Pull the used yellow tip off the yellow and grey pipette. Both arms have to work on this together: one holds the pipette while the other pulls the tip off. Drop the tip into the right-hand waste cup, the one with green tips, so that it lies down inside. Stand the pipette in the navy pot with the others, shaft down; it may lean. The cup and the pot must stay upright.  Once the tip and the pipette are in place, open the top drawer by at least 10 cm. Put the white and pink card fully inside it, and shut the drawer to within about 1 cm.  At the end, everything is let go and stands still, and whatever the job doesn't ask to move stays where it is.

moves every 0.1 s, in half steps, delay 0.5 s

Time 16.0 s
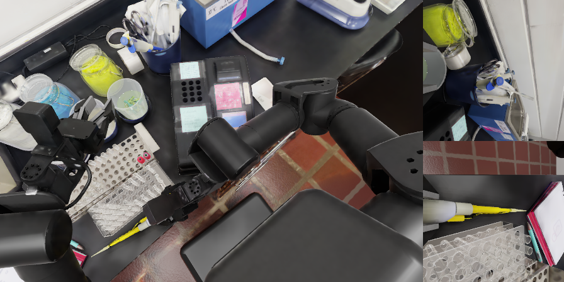C571 R462667257437571468449494586029e563629317 L434623320515535593599500484039e435642201

R505490503
R507478504
R513442505
R517412507
R514394512503496506490
R515390518504494505490
R509392533511490504490
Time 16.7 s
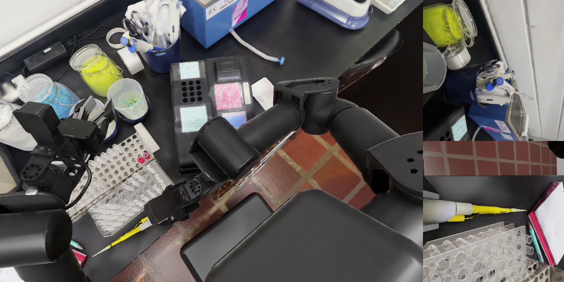C571 R464667257438572468449494586029e563628318 L434623320515535593599500484039e435642201

R502400549519486506490e483398550
R497410567528480504490e495374554
R494422584535476503490
R492426592540474502490
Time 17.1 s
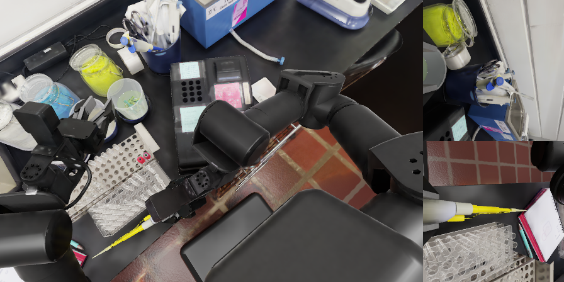C571 R470649259440573467447494584029e562621322 L434623320515535593599500484039e435642201

R495430591543472501490e541356525
R495430591543470501490e551360515
R497436595544470499490
R496436597544470499490
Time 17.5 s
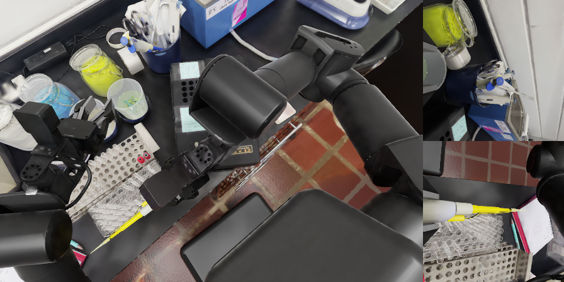C571 R470632272444578472435480573029e561601330 L434623320515535593599500484039e435642201

R496436597542472498490
R496436597541472500490
R494436596541472500490
R494438596539472499490
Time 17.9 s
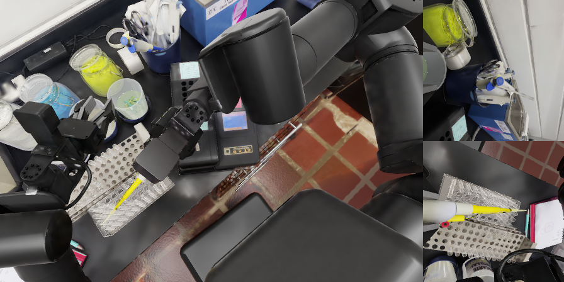C571 R469617294449585486420460544029e570575333 L434623320515535593599500484039e435642201

R493436595539472499490e512488495
R489438593539474499490e501494498
R483442587537472500490
R467454575537472500490
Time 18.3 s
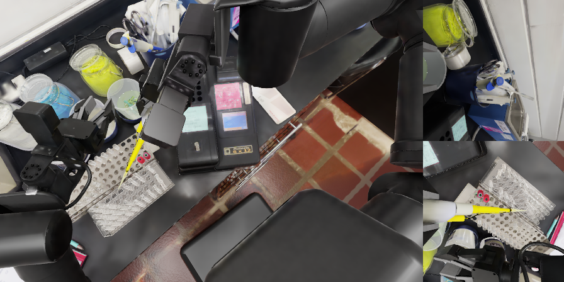C571 R468606311451587500414452515029e576564332 L434623320515535593599500484039e435642201

R454464570537474500490
R436478556533474498490
R426488550531476499490
R432494535526480499490e429502492
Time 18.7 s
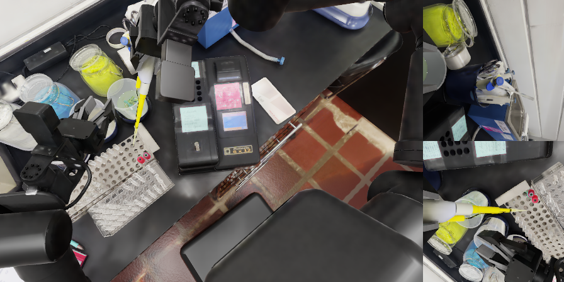C571 R465593333450585517414454478029e575560331 L434623320515535593599500484039e435642201

R443496528520484497490e440504492
R460498514512488500490
R475498507506494501490
R488500500
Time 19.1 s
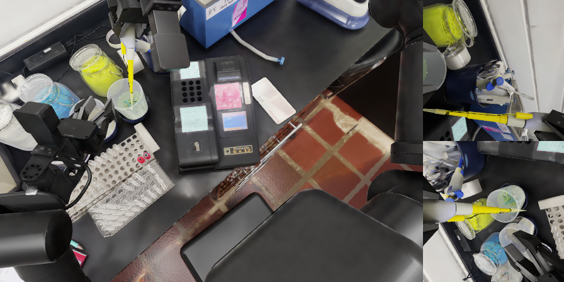C571 R454590344447580527419462455029e567558330 L434623320515535593599500484039e435642201

R494500494
R497500494
R497500494
R497500496
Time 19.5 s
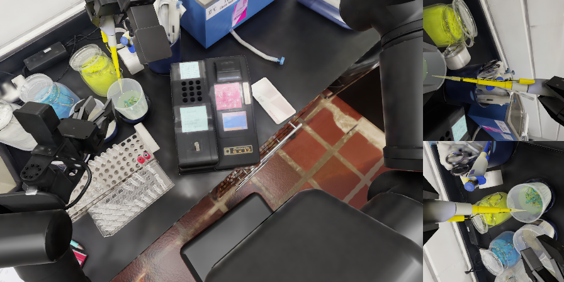C571 R446589350446578532423468445029e558558329 L434623320515535593599500484039e435642201

R497498496
hold
hold
hold
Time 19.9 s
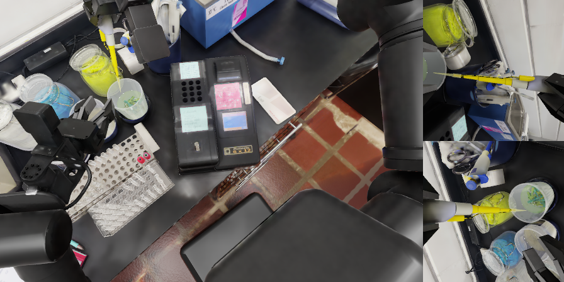C571 R446589349446578532423469445029e557558328 L434623320515535593599500484039e435642201

hold
L502504508500502500500
L505506516501502503500
L513514535502504505492
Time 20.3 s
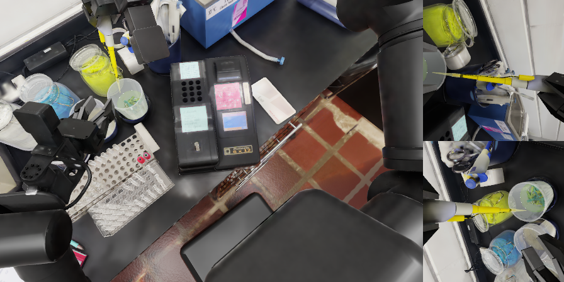C571 R445589349445578531423468444029e557558328 L434623320515535593599500484039e435642202

L519518548501504507492
L523522552501504507490
L522520554502504508494
L517520547500504504491
L513516537499502502493
L506508526501500503493
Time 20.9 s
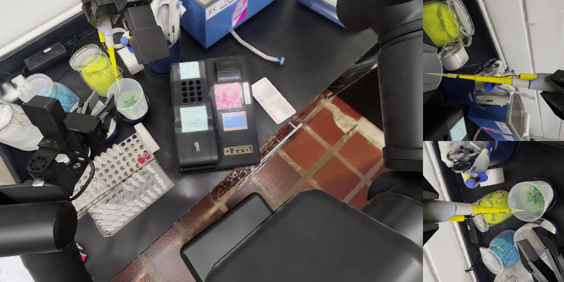C571 R445589349445578531423468444029e557558328 L436626327515535592598504482033e435642204

L506506517
L502502508500500500480
L501500503500502500481
L500498500500500500491
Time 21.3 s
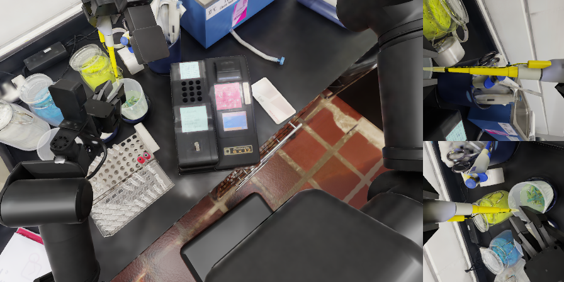C571 R445589349445578531423468444029e557558328 L439629337516535592598508481022e436641210

hold
hold
hold
L501504498
